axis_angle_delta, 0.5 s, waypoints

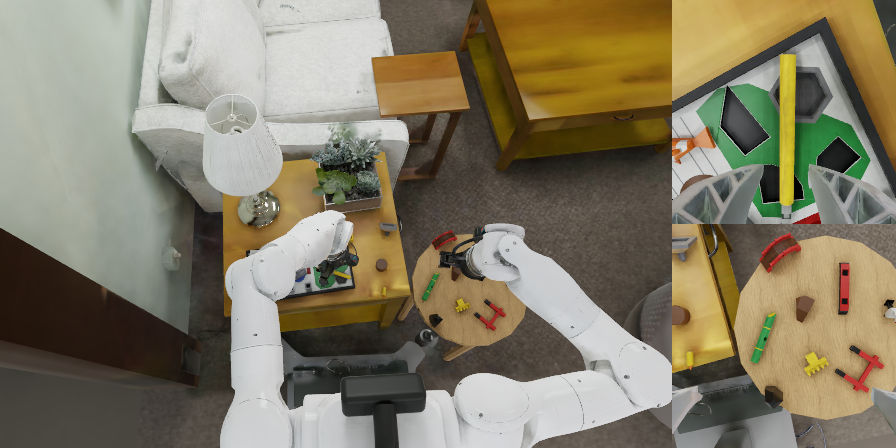R 350 -297 316, 20 -5 -98, -24 -97 0, 108. L 469 51 69, 1 1 -100, -92 39 0, 27. Camera 17 59 1433, 40 -2 -92, -7 -100 -1

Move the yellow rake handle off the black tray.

right position: 0.0 0.0 0.0; rotation: 0.17 -0.87 0.47 0.1
left position: -0.2 -0.2 -4.2; rotation: -0.77 0.49 -0.41 1.1; gripper: 2.7
